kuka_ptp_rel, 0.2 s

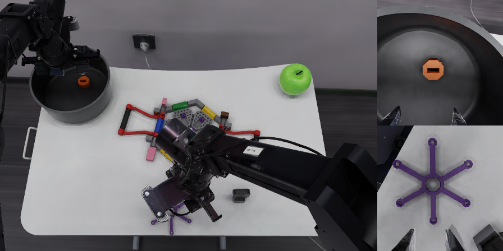R joints 49 111 69 -43 -10 -74, 212 -18 63, -12 18 -98, 84 54 0, 27. L joints -5 133 114 -56 1 -9, 511 255 91, 21 -5 -98, 6 -100 7, 42. Camera 19 -13 841, 42 -2 -91, 0 -100 2

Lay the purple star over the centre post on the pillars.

R: GRIP(25.6)
L: PTP_REL {A1 -0.06, A2 0.67, A3 -0.25, A4 0.99, A5 -0.02, A6 -0.06}
L: GRIP(42.2)
